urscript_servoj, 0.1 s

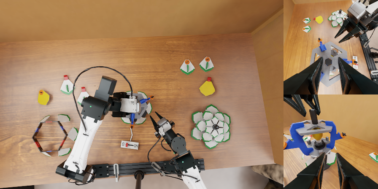R joints 22 49 17 15 -11 -4, 279 -101 185, 81 53 -26, 55 -83 3, 26. L joints -23 108 113 -79 40 67, 328 0 261, -5 -66 -75, -100 7 0, 37. Camera 271 -28 1115, 12 -2 -99, -4 -100 1
servoj([0.3923, 0.8570, 0.2994, 0.2697, -0.1912, -0.0733]) # right
rq_move(186) # right
servoj([-0.4034, 1.8907, 1.9636, -1.3845, 0.6908, 1.1733]) # left
rq_move(158) # left

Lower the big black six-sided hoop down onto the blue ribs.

servoj([0.3923, 0.8581, 0.2994, 0.2697, -0.1910, -0.0733]) # right
servoj([-0.3782, 1.8987, 2.0127, -1.4464, 0.6971, 1.2052]) # left
rq_move(157) # left
